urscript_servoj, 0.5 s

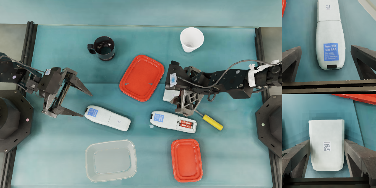R joints -16 8 44 10 11 -13, 100 -100 15, 9 44 -89, 98 -22 -1, 44. L joints 43 -8 71 83 -47 -31, 48 190 68, -27 -78 -57, -94 34 -2, 66. Camera -144 7 835, 29 1 -96, 2 -100 0
servoj([-0.2820, 0.1411, 0.7656, 0.1724, 0.1996, -0.2281]) # right
rq_move(88) # right
servoj([0.7520, -0.1400, 1.2425, 1.4538, -0.8208, -0.5481]) # left
rq_move(4) # left

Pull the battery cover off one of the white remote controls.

rq_move(255) # right
servoj([0.7499, -0.1289, 1.2601, 1.4391, -0.8174, -0.5416]) # left
rq_move(2) # left
